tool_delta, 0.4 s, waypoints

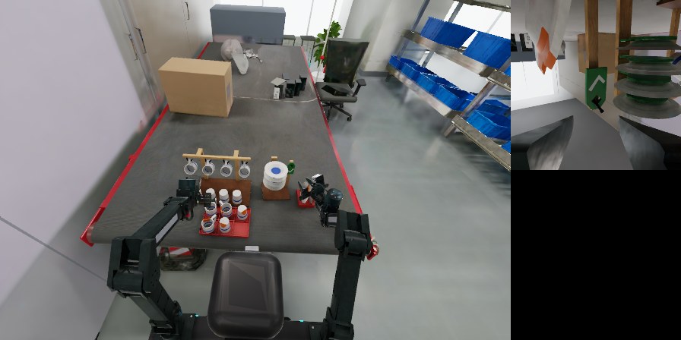R 264 752 651, -49 3 87, -87 -1 -49, 48. L -226 752 539, 3 73 68, -100 1 4, 58. Camera 930, 2 72 69, 100 -3 0

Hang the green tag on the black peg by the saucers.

R496502487499499500501 L500500499500500500501
